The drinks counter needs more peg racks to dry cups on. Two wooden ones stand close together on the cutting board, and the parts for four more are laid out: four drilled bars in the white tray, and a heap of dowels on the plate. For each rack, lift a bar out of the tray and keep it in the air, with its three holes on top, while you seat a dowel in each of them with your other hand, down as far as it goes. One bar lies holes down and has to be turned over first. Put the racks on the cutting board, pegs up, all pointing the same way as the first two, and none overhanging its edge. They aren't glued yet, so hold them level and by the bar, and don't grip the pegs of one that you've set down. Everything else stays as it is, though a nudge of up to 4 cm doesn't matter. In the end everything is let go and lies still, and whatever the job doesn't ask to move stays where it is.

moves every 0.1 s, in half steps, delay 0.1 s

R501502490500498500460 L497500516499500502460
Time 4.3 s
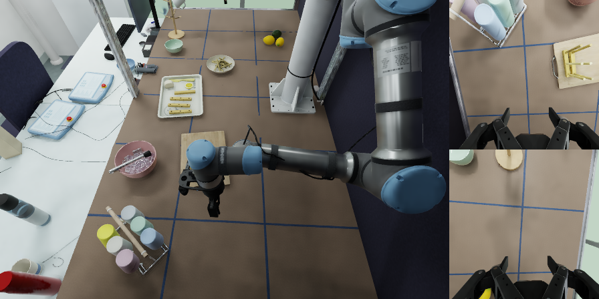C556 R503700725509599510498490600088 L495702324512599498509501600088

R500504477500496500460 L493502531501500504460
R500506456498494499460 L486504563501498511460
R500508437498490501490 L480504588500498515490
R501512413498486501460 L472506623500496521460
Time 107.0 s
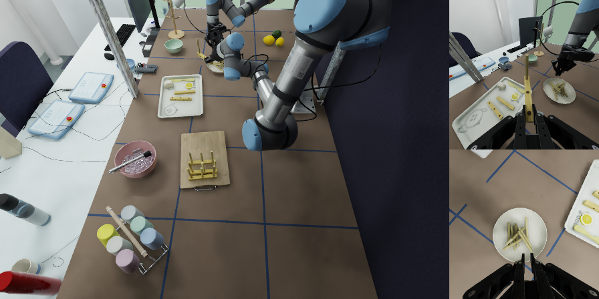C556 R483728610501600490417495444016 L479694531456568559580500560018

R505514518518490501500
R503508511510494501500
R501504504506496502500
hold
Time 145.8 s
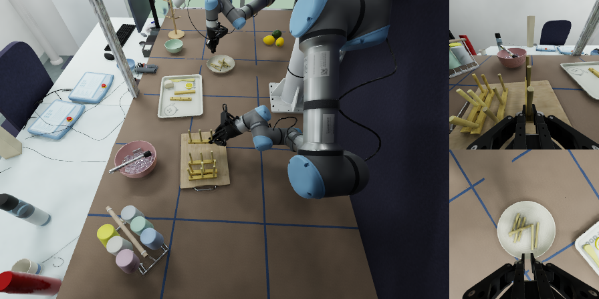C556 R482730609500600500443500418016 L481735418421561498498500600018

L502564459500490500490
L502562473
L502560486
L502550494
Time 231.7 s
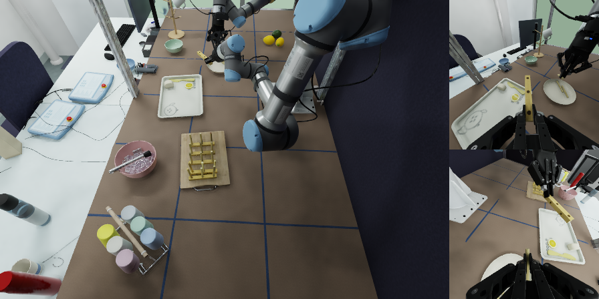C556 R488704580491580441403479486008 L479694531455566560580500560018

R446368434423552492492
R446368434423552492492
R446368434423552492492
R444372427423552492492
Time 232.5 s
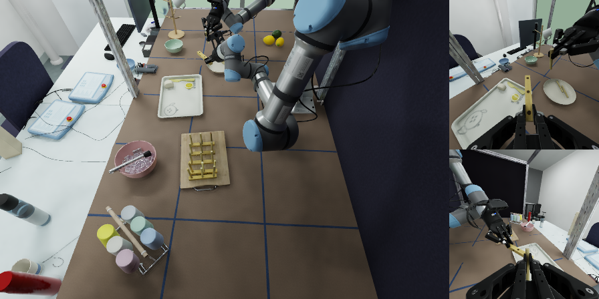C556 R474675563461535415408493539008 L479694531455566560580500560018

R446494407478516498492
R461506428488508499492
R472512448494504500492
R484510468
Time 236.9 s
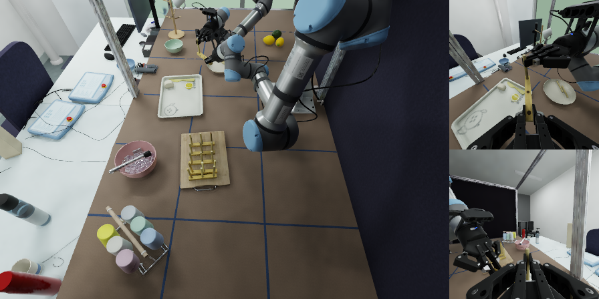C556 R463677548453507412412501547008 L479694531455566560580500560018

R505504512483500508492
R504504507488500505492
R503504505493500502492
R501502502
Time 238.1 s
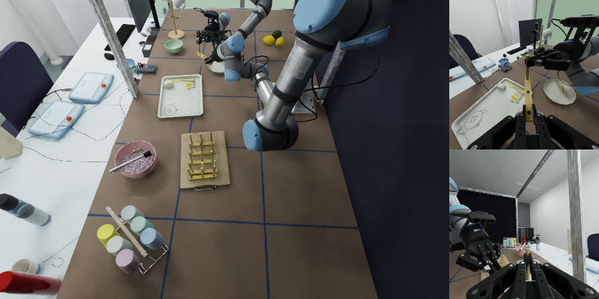C556 R464678550453497412412502547008 L479694531455566560580500560018

R500500500500500500508
hold
hold
hold
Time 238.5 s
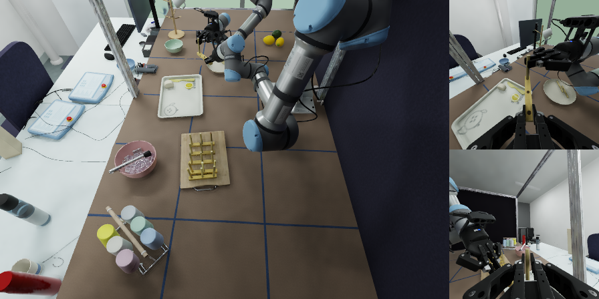C556 R464678549453497412412502547016 L479694531455566560580500560018

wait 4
R504500507
R508500515
R519502535
R528500552
R541510573501508490500
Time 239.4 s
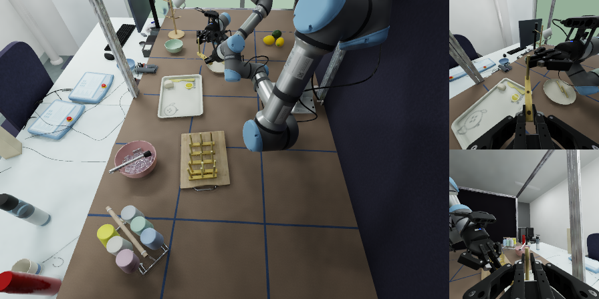C556 R465678551453497412412502547016 L479694531455566560580500560018

R551518588503514482500
R553536582504528464500
R553550570506538452500
R550560558509548442500
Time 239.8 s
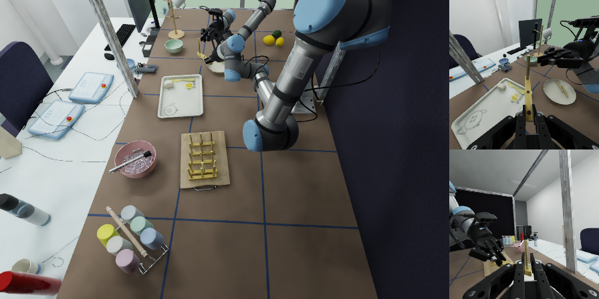C556 R470681560448502415415508552016 L479694531455566560580500560018

R546564549508552436500
R545568545510556432500
R545568545510556430500
R546570543510558430500
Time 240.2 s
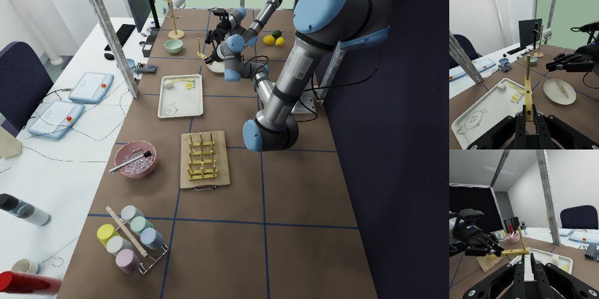C556 R475689566434520427432526569016 L479694531455566560580500560018

R548570543510558430500
R548570543510558430500
R548570543510558430500
R548570543510558430500
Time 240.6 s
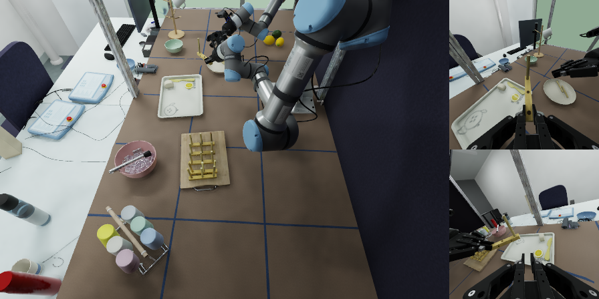C556 R481698571429544445461539583016 L479694531455566560580500560018

R550570544510558430500
R550570544510558430500
R552570544510558430500
R552570544510558430500
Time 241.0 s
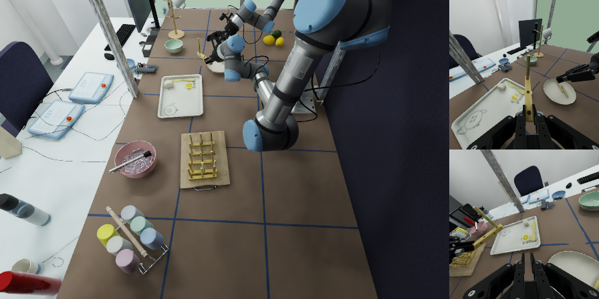C556 R486707576435567464494542590016 L479694531455566560580500560018

R550566544510558430500
R550566542510558430500
R550564542508560429500
R551564540508560429500
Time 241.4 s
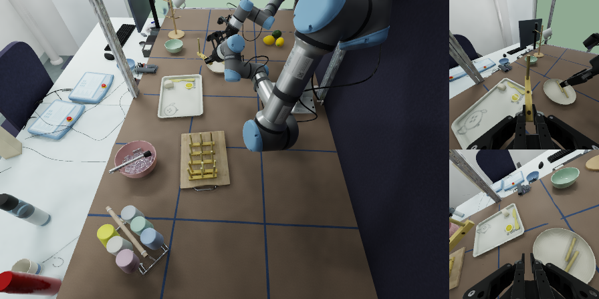C556 R492716581451585482527535590016 L479694531455566560580500560018

R551564540509560428500
R548562537510556432500
R544558534508552436500
R538548528508544446500
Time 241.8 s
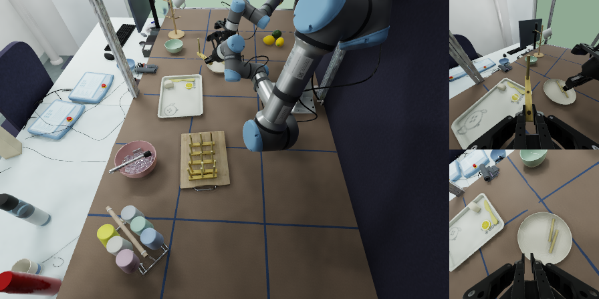C556 R499724586476597494556519580016 L479694531455566560580500560018

R531540524507538454500
R522528517506528466500
R515520513503520476500
R510512509502514486500
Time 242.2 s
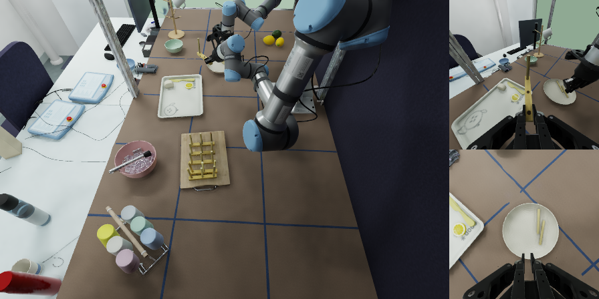C556 R503729589495600500571504570016 L479694531455566560580500560018

R505508506500508492500
R501504502501504496500
hold
hold
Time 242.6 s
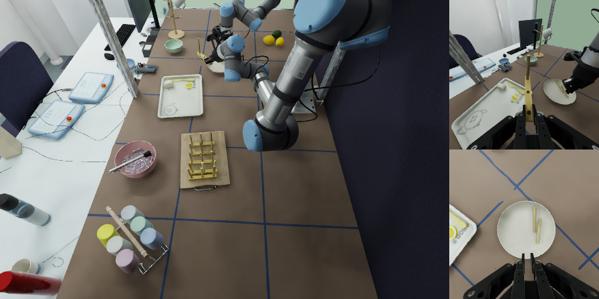C556 R504730590500600500574500567016 L479694531455566560580500560018

hold
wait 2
R492504512
R486510525501500502500
R475522549505498506500 L500500500502500501490
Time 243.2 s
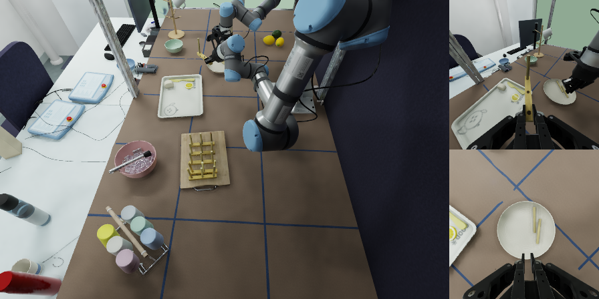C556 R503731590500600501574500567016 L479694531455566560580500560018

R465534569507498506500 L500500500503500503490
R451548596512496510500
R441558616513496512500 L502500501505500504490
R440560618513494512500
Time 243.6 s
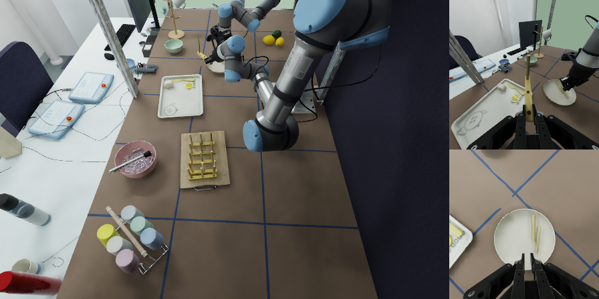C556 R499734597498600503574500568016 L478694531455565561580500560018

R443560615513496512500
R457556590510496509500
R468554566507498506500
R479548542
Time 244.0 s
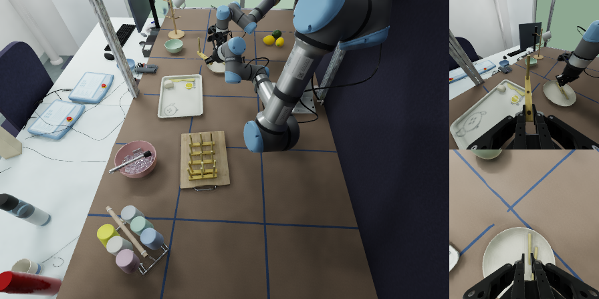C556 R493741610493599508572500569016 L479694531454564562580500560018

R488544526
R494538515
R495534509
R499528504
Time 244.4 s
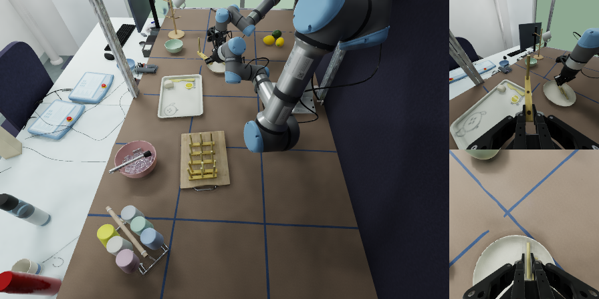C556 R491746614492599509572500569016 L479694531454564562580500560018

R499524502
R500516500
R501510498
R502506499
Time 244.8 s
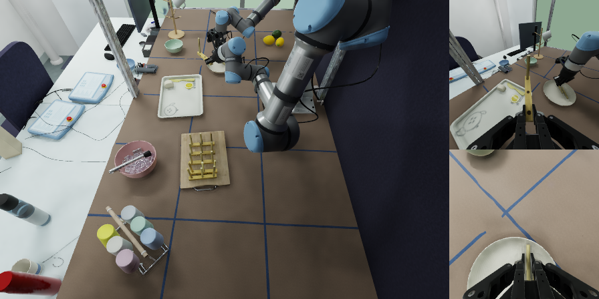C556 R490749615492599510572500569016 L479695531454564561580500560018

R502504499
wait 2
R502508499
R502514501
R502514501
R502510501
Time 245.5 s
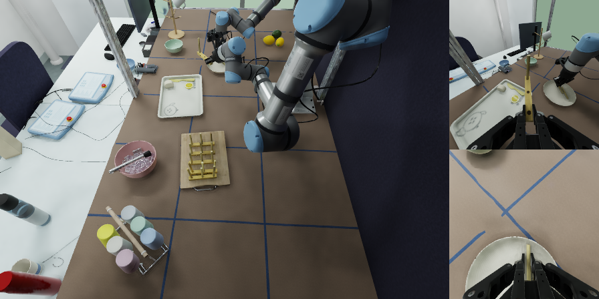C556 R490750615491599509572500569016 L479694531454564562580500560018

R502506501
hold
hold
hold
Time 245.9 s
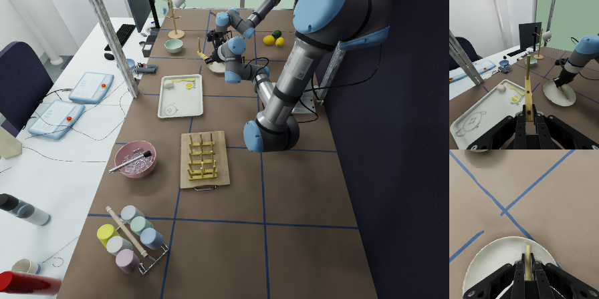C556 R491751615491599509572500569016 L479694531454564562580500560018

R499500502500498500484
R499500502500498500484
R499500502500498500484
hold
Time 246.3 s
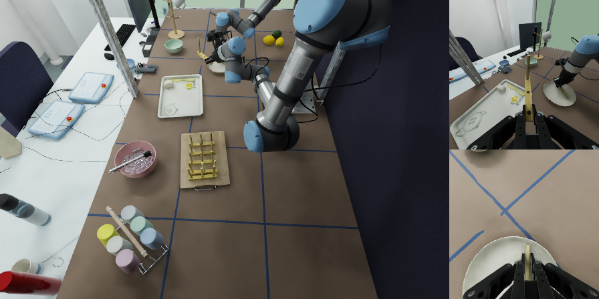C556 R491751615491599509572500569012 L479694531454564562580500560018

R498500501500500500492
R498500501500500500492
R498498501500500500492
R498496501
R498486499
R500476500
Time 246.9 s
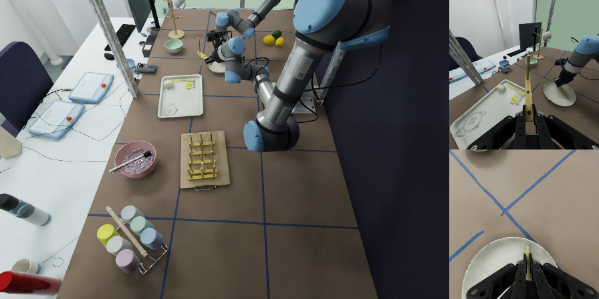C556 R490752615491599509572500570008 L479694531454564562580500560018

R501450498
R501428498
R500398487498492508492
R497374474497484516492
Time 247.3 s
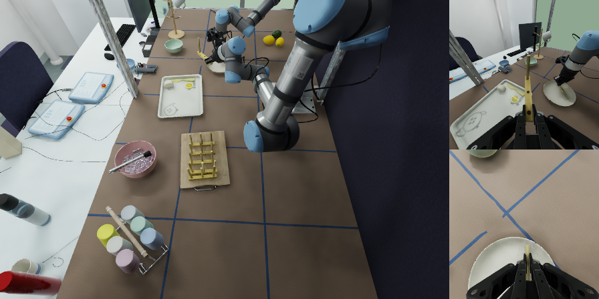C556 R490747615491599509571500570008 L479694531454564562580500560018

R493368452495466530492
R490368435494452540492
R488376421494442550492
R487386411492434554492
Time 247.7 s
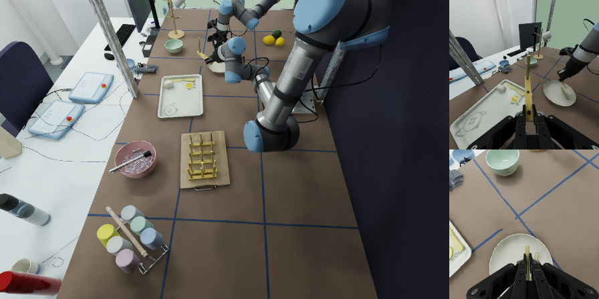C556 R489732611480598506562508578008 L479694531454564562580500560018

R486392404491432558492
R487394402491430558492
R488396400491430560492
R488396400491430560492
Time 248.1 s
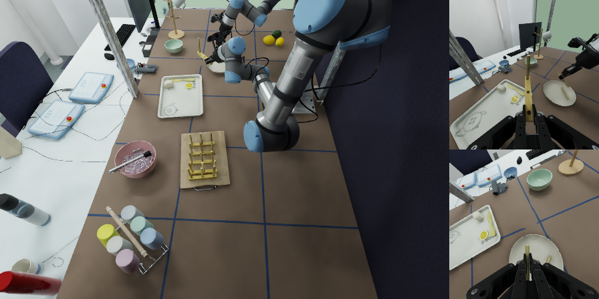C556 R487719600458590494534522591008 L479694531454564562580500560018

R489396401491430560492
R489396401491430560492
R489396401491430560492
R491396402491430560492
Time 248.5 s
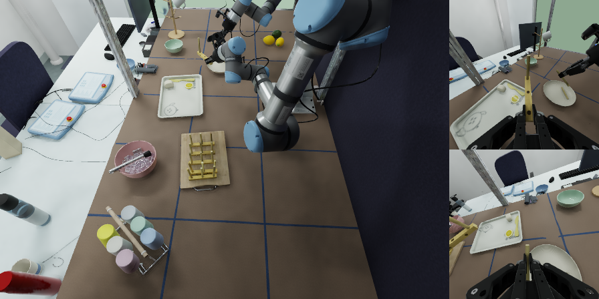C556 R485707588441577476500530595008 L479694531454564562580500560018

R491400404491430560492
R491400404491430560492
R491400404491428560492
R491398404491428560492
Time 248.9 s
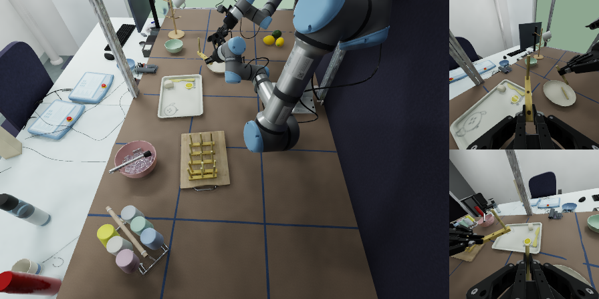C556 R484695576435560454464529589008 L479694531454564562580500560018

R491398404493428560492
R493398404493430560492
R490400399493430560492
R488404392491430560492
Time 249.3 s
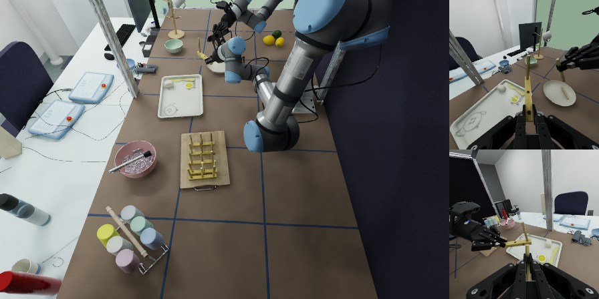C556 R482683565439543433434519573008 L479694531454564562580500560018

R476428384491440552492
R467454378494450542492
R462482387496466528492
R461502399497480518492
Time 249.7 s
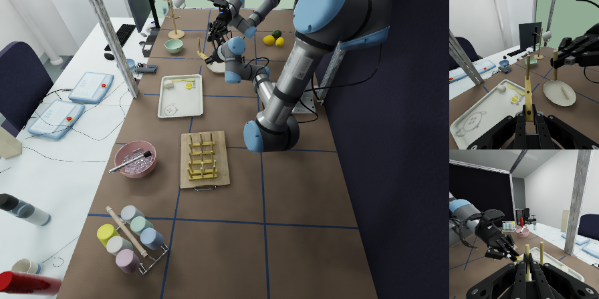C556 R480674551451528418415504552008 L479694531454564562580500560018

R469508422497488510492
R475510443499494504492
R486508463
R494506477
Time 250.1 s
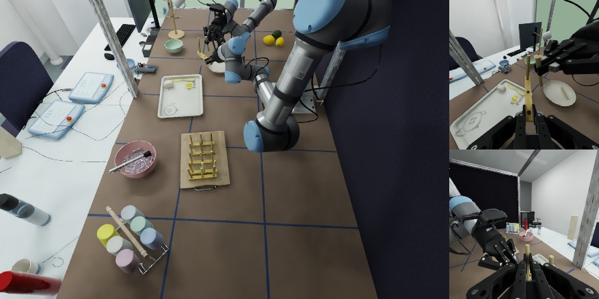C556 R475674542455525414412500547008 L479694531454564562580500560018

R498502487
R500502492
R502500494
hold
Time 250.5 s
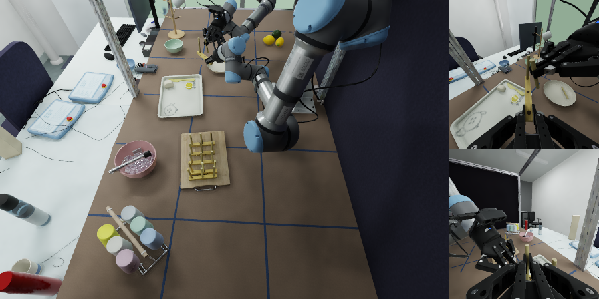C556 R475675540455525414411500546008 L479694531454564562580500560018

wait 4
R496502499
R493504496
R484508489
R477512485502502501492
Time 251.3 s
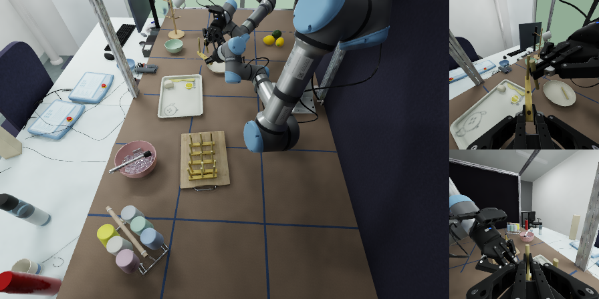C556 R475675539455525414411500546008 L479694531454564562580500560018

R474512482
R474512482
R475512484502502499492
R479510487
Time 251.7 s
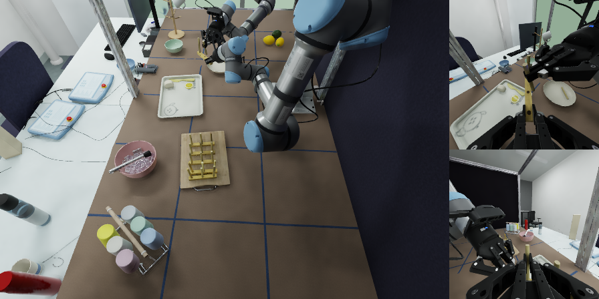C556 R472677537455525414411500546008 L479694531454564562580500560018

R483508493
R488510497
R492508498
R494508498
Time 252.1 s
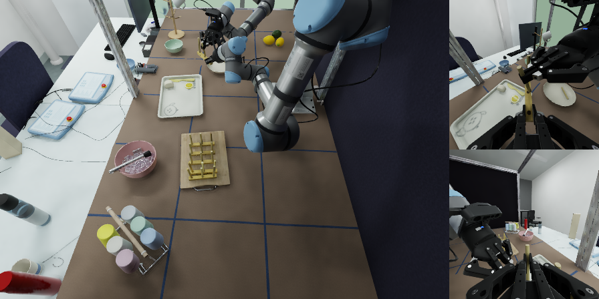C556 R471678535455526415412500547008 L479694531454564562580500560018

R496506499
R496506499
R497504497
R499504498
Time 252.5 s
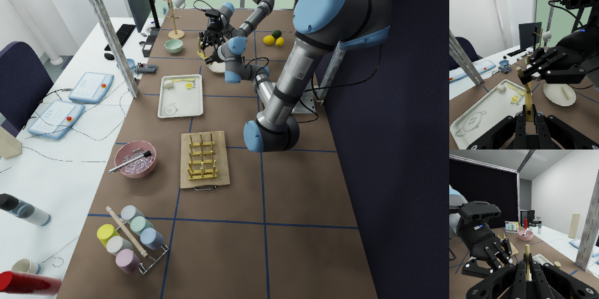C556 R470679535455526415412500547008 L479694531454564562580500560018

R499504496
R499504496
R497504497
R497504497
R499504498
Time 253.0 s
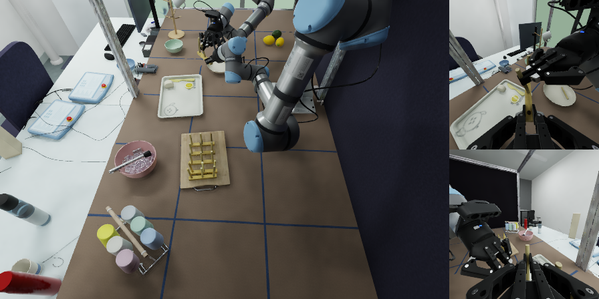C556 R470679535455526415412500547008 L479694531454564562580500560018

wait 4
R499500502497500503492
R503498505493500504492
R504498507487500509492
R505498510480500511492
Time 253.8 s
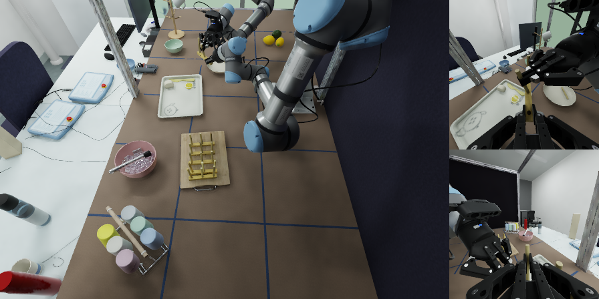C556 R470680535454525414412500547008 L479694531454564562580500560018

R507498512478500512492
R506498514475500514492
R506500514475500514492
R506500514476500512492
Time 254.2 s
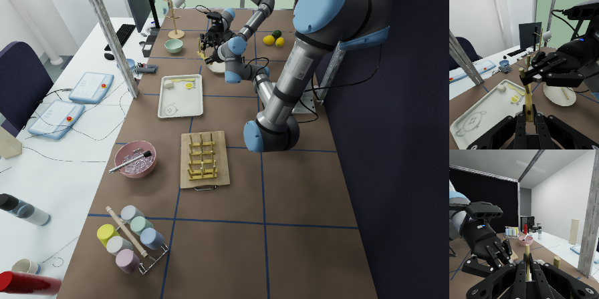C556 R471679536454515413412499547008 L479694531454564562580500560018

R506502514478500512492
R505502512480500511492
R504502509485500508492
R503502505490500505492
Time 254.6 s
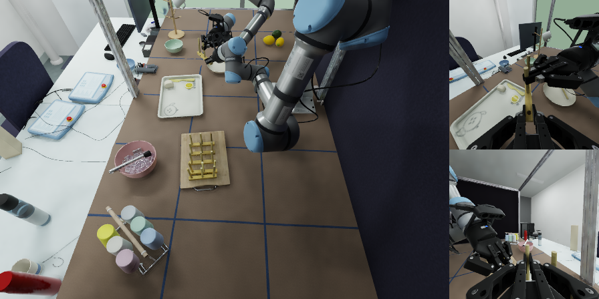C556 R471680538453504412412499547008 L479694531454564562580500560018

R501502504
hold
hold
hold
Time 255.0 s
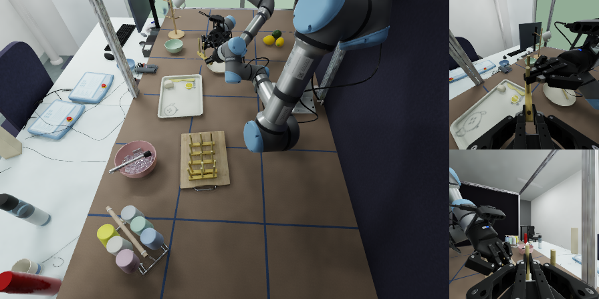C556 R472680538453500412412499547008 L479694531454564562580500560018

hold
hold
hold
R500500500501500498514
